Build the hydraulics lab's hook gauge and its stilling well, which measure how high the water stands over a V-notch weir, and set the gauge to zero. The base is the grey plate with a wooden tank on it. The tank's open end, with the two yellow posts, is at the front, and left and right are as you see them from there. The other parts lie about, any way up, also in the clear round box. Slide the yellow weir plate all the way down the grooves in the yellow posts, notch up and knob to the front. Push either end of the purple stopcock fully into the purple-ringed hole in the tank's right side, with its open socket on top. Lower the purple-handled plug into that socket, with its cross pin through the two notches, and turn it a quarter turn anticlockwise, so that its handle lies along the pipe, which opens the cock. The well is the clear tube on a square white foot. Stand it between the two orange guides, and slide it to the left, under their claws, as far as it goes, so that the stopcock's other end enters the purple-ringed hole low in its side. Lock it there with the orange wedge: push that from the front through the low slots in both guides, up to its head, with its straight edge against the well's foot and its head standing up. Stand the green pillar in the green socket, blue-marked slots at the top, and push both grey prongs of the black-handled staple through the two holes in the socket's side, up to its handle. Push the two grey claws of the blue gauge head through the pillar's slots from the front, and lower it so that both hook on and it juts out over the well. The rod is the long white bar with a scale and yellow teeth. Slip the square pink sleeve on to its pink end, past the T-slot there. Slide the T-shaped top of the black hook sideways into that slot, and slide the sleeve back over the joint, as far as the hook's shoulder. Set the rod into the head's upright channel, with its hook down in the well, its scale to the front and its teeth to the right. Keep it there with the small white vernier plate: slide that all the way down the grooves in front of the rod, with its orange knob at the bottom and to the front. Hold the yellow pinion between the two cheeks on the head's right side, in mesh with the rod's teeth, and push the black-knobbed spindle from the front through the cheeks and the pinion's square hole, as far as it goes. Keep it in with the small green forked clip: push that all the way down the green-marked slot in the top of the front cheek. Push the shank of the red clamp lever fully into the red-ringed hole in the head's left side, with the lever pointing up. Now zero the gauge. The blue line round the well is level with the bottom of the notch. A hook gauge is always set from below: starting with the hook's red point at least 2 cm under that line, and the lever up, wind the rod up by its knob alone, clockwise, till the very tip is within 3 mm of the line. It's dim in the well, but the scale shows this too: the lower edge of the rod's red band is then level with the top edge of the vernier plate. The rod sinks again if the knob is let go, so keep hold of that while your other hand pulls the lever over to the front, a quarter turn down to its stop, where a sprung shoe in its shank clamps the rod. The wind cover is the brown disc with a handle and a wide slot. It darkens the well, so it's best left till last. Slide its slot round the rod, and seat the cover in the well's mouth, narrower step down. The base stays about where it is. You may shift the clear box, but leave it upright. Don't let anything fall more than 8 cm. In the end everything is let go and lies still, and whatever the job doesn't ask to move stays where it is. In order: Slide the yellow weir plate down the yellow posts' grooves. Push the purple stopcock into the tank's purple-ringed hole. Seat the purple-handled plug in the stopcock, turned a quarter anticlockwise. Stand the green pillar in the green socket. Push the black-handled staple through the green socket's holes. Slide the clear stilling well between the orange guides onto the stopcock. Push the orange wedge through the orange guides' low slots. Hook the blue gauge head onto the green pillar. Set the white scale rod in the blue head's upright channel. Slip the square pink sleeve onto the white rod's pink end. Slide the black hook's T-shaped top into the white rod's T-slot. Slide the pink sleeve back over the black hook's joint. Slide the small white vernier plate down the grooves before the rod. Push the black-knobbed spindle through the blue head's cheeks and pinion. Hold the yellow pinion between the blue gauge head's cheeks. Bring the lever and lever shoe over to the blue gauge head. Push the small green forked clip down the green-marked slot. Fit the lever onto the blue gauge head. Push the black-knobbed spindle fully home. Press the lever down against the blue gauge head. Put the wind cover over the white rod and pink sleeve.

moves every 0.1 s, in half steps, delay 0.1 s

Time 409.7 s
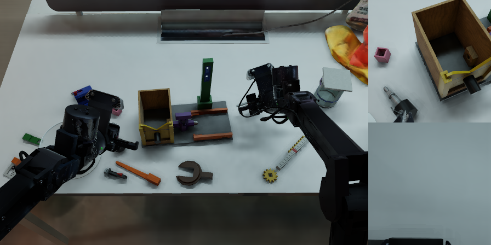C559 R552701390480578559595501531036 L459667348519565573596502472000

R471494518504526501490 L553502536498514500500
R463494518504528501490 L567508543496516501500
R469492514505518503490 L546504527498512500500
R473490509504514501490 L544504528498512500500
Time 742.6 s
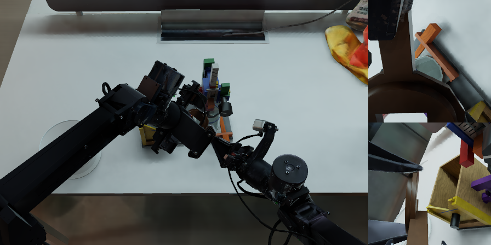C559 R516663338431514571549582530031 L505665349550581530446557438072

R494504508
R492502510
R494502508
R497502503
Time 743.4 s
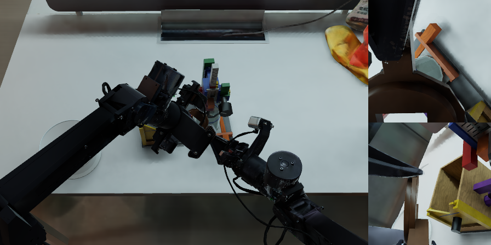C559 R514663339431514571549582530016 L505665349550581530446557438072

R500502500500500500487
R500500498500500500486
R500502498500500500486
hold
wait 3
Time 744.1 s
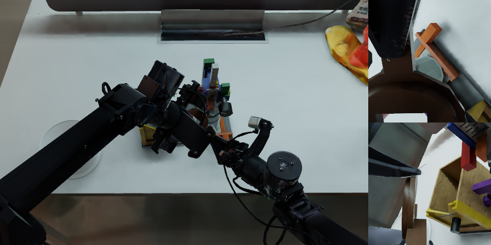C559 R514663339432514572549582530014 L505665349550581531446557439072

L498500500500500500517
L498500500500500500517
L500500500500500500515
hold
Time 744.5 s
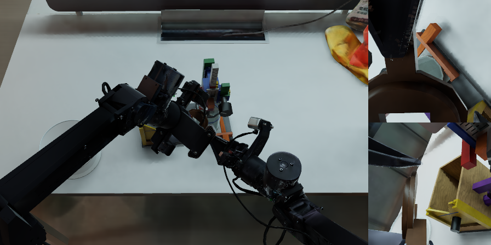C559 R514664339432514571549582530014 L505665349550581530445557439086

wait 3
L492488494
L485476489
L478466485
L477462483
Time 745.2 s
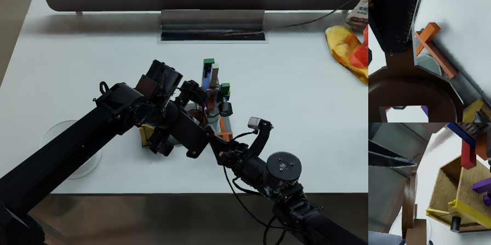C559 R514664339432514572549582530014 L504663348550581531446557438087

L477464481
L477466481
L484478487
L492490492
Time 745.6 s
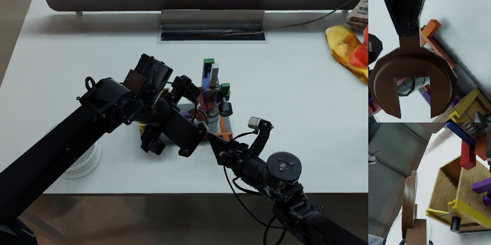C559 R514664339432514572549582530014 L500657346550581531446557438087

L497498495
L499498494
L499498496
L497498497
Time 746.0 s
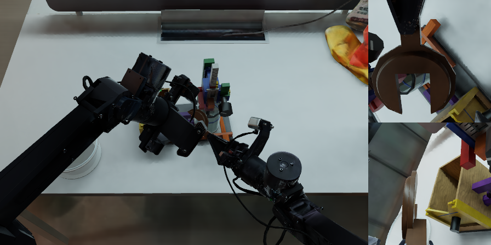C559 R514664339432514572549582530014 L500656346550581531446557438087

hold
hold
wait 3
R504504501507500486490
R507510502515500469490
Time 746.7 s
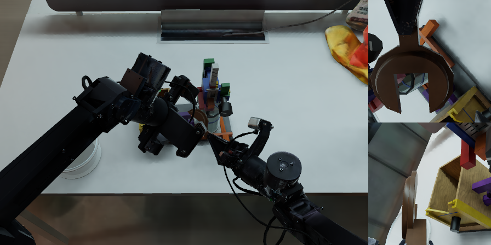C559 R514664339432515571550581530014 L500656345550581530446557439087

R509512502521502460490
R508512500523504459490
R506512499521504460490 L504506517494496493483
R506512499520502458490 L506510533490492486483
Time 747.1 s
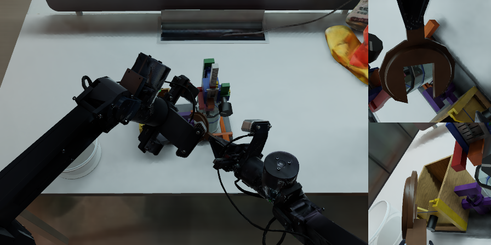C559 R516666339436522574566564538014 L500656346551581530446557438084

R506512499522502457490 L508520556484486477473
R506512499522504457490 L508524566481484474482
R506510499522504457490 L506522573482484470481
R506510499520504458490 L504520571482486470490
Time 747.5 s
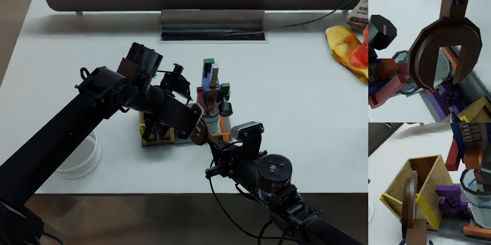C559 R516669338443528577580540545014 L500659355559576527459557429053

R506508500522504457490 L505512544488492478494
R506506500523502459490 L506506517495496489500
R507508502522502457490 L509500502
R506510500520504458490 L506502500
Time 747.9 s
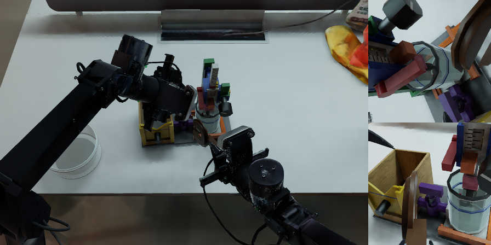C559 R517670338451531581587512548014 L499661363565571526469556423045

R506512500520504458490
R506512500520504458490
R506512500520504458490
R506512500520504458490
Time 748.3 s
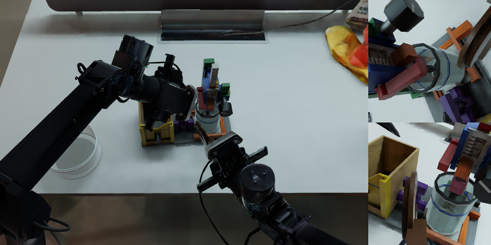C559 R517672338460533586587484547014 L500661363566571526470557423045

R507512502522504457490
R507510502523504459490
R506510500523504459490
R504508501521504460490
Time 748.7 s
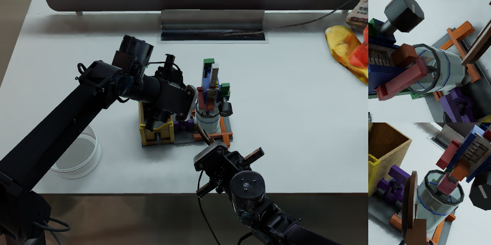C559 R518674338469531590579456543014 L500661363566571526470557423045

R506508500521504460490
R507508502523504459490
R507508502523504459490
R506506500523504459490
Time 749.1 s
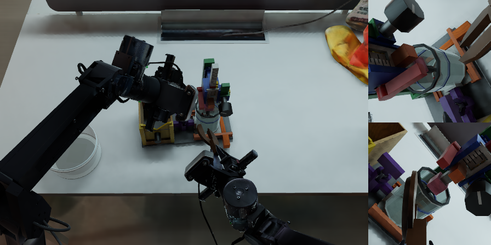C559 R518676338477526594564432535014 L500661363566571526470557423045

R506504500523504459490
R505504503523504459490
R505506503521504460490
R505506503521504460490
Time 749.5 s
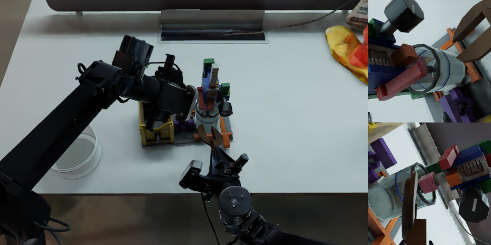C559 R519677338483519597544414525014 L500661363566571526470557423045

R507506502523504459490
R507506502523504459490
R504504507523504459490
R503502512523504459490
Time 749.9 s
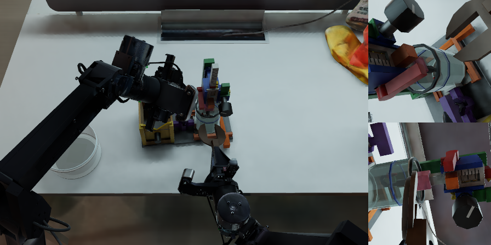C559 R519680339488510599520403513014 L500661363566571526470557423045

R503498520517502469490
R504492526514502480490
R500492525509502487490
R497498511506500492490
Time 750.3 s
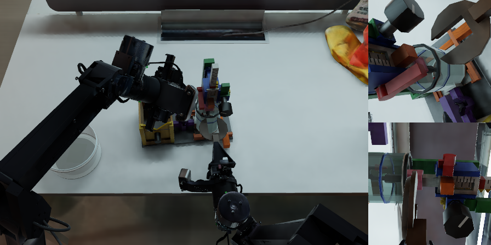C559 R519680343490503599502400503014 L500661363566571526470557423045

R498500509
R499500513
R500500515
R498500515
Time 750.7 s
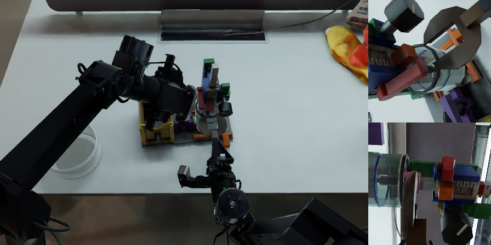C559 R519679346490501600499400501014 L500661363566571526470557423045

R498502515
R499504511
R499506504
R500506500
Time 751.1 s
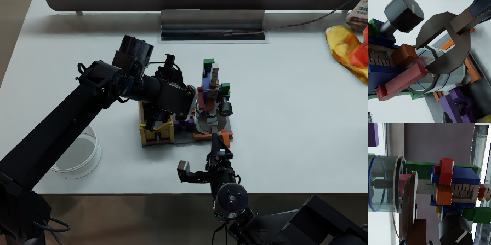C559 R519679348490501600500400501014 L500661363566571526470557423045

R500506500
R500506500
R500504498
hold
hold
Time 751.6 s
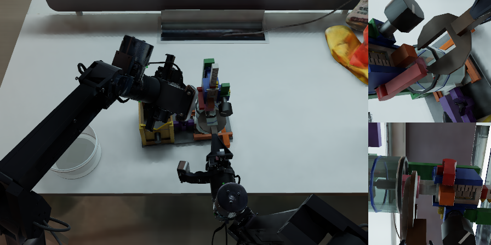C559 R519679348490501600499400501014 L500661363566571526470557423045

R501502504
R501502510
R500502516
R499502519
R499502519
R497502521
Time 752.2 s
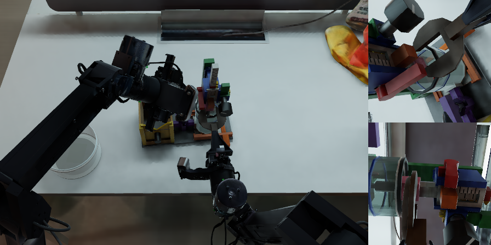C559 R519680351490501600499400501014 L500661363566571526470557423045

R498500523
R496502524
R496502524
R496502524
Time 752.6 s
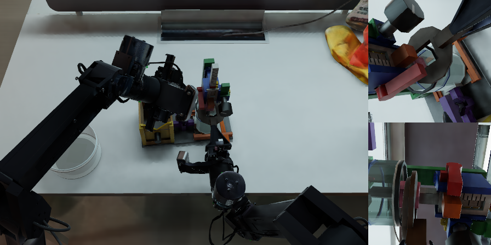C559 R518680355490501600499400501014 L500661363566571526470557423045

R499500519
R498500515
R498500515
R498500517
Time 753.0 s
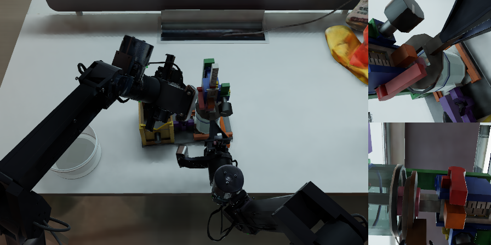C559 R518680358490501600499400501014 L500661363566571526470557423045

R499502513
R499502511
R497500513
R499500511
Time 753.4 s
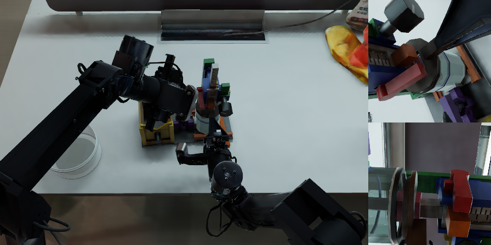C559 R518680361490501600499400501014 L500661363566571526470557423045

R499500504
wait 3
R499502502
R497504503
R499506502
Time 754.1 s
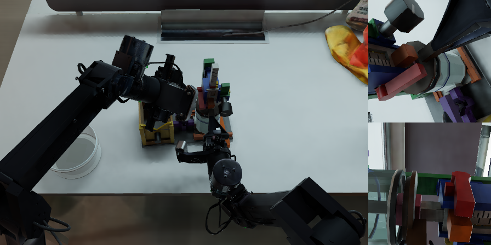C559 R517680362490501600499400501014 L500661363566571526470557423045

R500506502
R500504500
R500504500
R500504500
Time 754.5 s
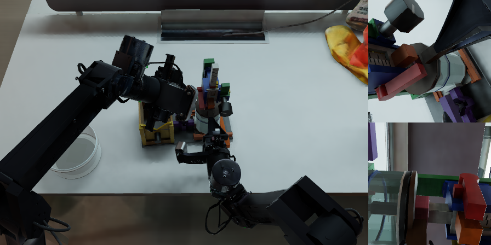C559 R517682362490502599499400502014 L500661363566571526470557423045

R502506500
hold
hold
hold
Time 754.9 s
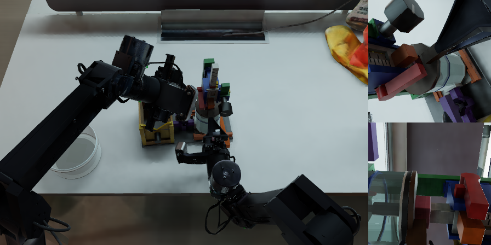C559 R517683362490501600500400501014 L500661363566571526470557423045

hold
R500502500
R500500500
R500500500500500500518
R500500500500500500518
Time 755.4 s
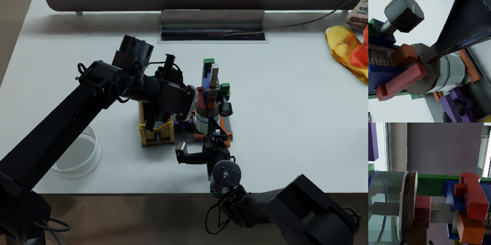C559 R517683362490501600500400501015 L500661363566571526470557423045

R500500500500500500515
hold
hold
hold
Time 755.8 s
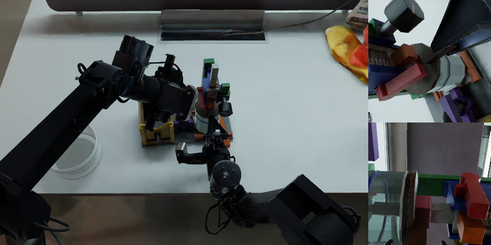C559 R517683362490501600500400501031 L500661363566571526470557423045

hold
R501500487
R502500475
R502496460
R504486458
R505486462
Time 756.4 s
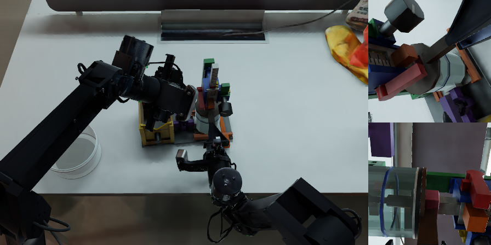C559 R518685357489503599499400503031 L500661363566571526470557423045

R505488470
R504488476
R505488478
R503488481
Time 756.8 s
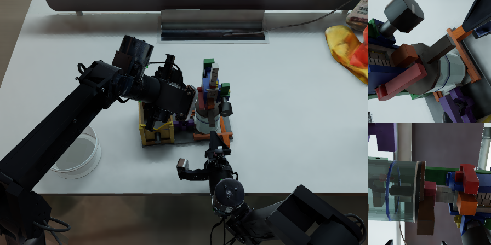C559 R518684351490502599499400502031 L500661363566571526470557423045

R502490483
R502490485
R504490484
R503490487
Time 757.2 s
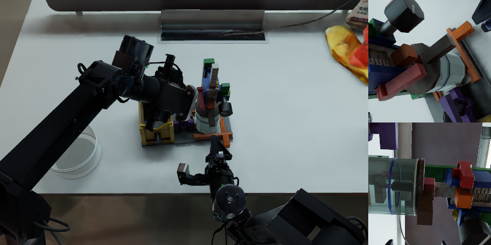C559 R519684348490502599499400502031 L500661363566571526470557423045

R502490493
R501490498
R502490500
R502492500
R502492500
R500494500
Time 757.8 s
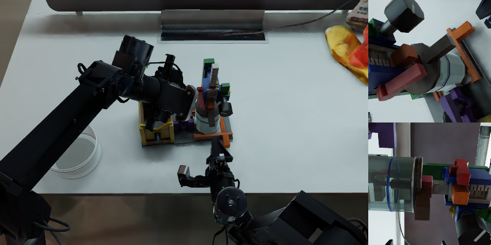C559 R519683347490501599500400501031 L500661363566571526470557423045

hold
hold
hold
R516486496494490501539 L483494496501500498526
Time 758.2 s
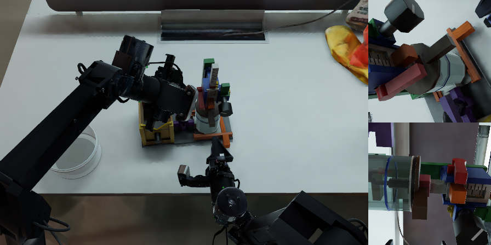C559 R519683347490501600500400501031 L500661363566571526470557423045

R529472493486480503539 L466490494503500495526
R535470493481470507526 L443478488508500492515
R531484492477464506507 L431468487514500488500
R516504492480472503500 L452474489512500491500
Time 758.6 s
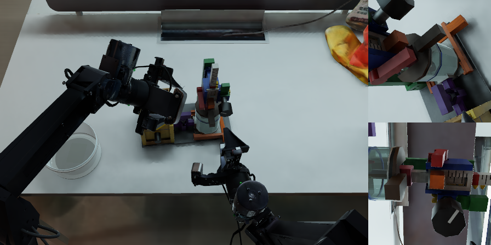C559 R525676346479506598502400506069 L493661361567569527472558423070

R512506491482476502500 L455480485512500491500
R516506490480474503500 L446486474514502488500
R518498491483474504500 L442482474514502488500
R516502490481474505500 L442482474516500490500
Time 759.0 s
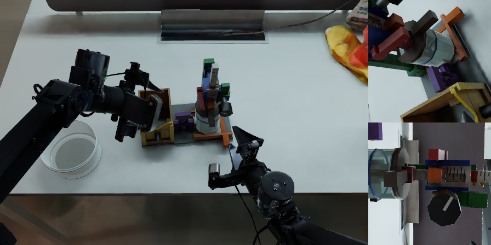C559 R530673345464514592503401516069 L482659357571563532477564427070

R518504489479472505500 L441488463516500490500
R518500491481474505500 L447490464516500490500
R520498489481472507500 L447492464518500489500
R522500488479470507500 L453498460518500491500
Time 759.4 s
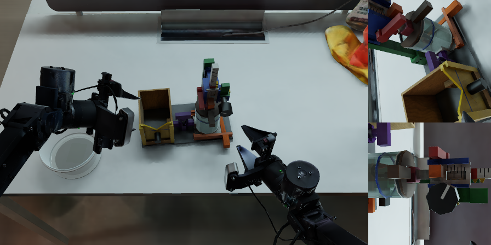C559 R534672344450521584503403526069 L471658351574555538482571432070

R516502490483476504500 L467498469513502495500
R519502487481472505500 L487494489510502498500
R525502485481470505500 L498494499
R521502486484474504500 L500496498
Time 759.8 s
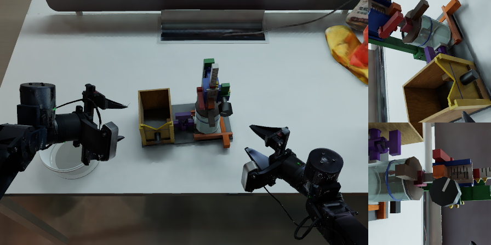C559 R540670343438526574502406535069 L465658346575551542484576436070

R513506484486478503500 L500496498
R515510488486484503500 L500496498
R516510490488486503500 L500496500
R512508491490486502500
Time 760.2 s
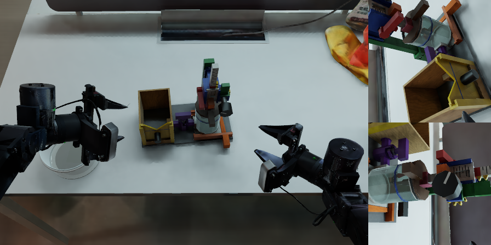C559 R544670341430529565500409541069 L465658346576550542484576437070

R510506491491486504500
R510506491491488504500
R510506489491488504500
R506506490492490502500
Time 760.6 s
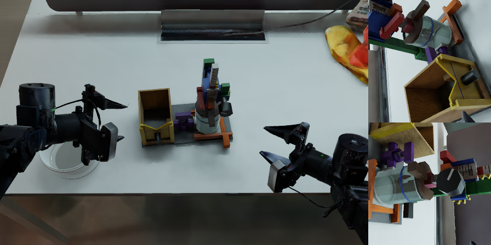C559 R547670341426530560499410544069 L465658346576550542484576437070

R502506493494494501500
R499506494495496503500
R497504497495496503500
R497504497495496503500
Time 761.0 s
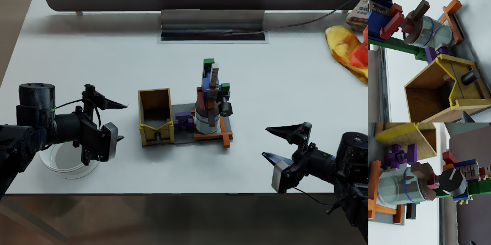C559 R547670340424531558498411545069 L465658346576550542484576437070

R497504497
R499502496
hold
hold
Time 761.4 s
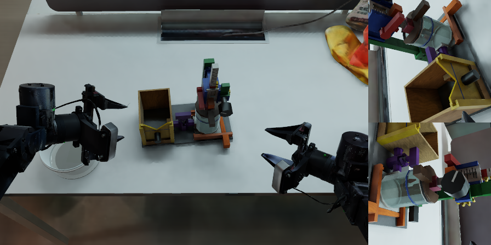C559 R547671340423531556498411546069 L465658346576550542484576437070

hold
hold
hold
hold
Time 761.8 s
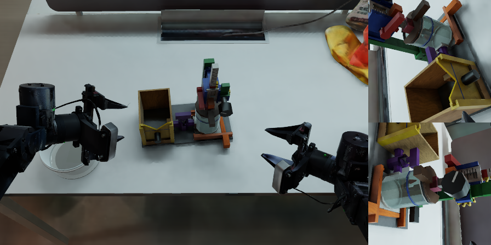C559 R547671339423531556498412547069 L465658346576550542484576437070

hold
hold
hold
hold
